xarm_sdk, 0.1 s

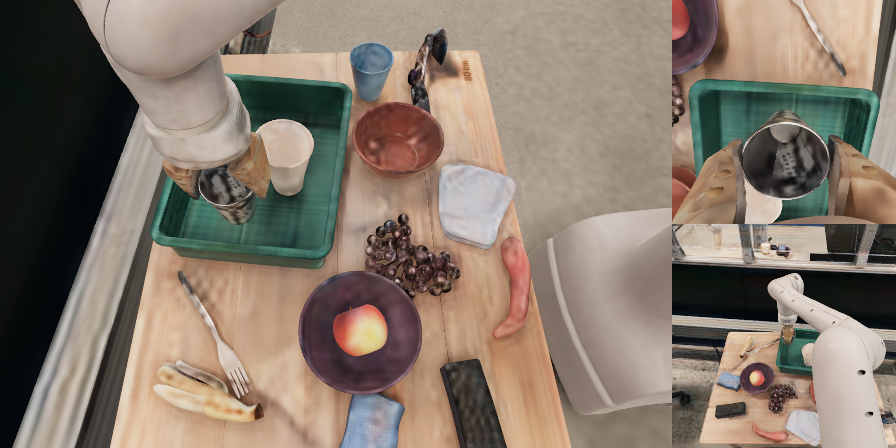R 733 -83 165, 1 0 -100, 99 -13 1, 70. Camera 628 215 623, -4 -46 -89, -100 9 0
arm.set_servo_cartesian([733.0, -82.9, 164.5, 179.6, 0.1, 82.7])
arm.set_gripper_position(409)

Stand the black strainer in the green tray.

arm.set_servo_cartesian([733.9, -88.6, 162.8, 180.1, 0.2, 80.6])
arm.set_gripper_position(348)
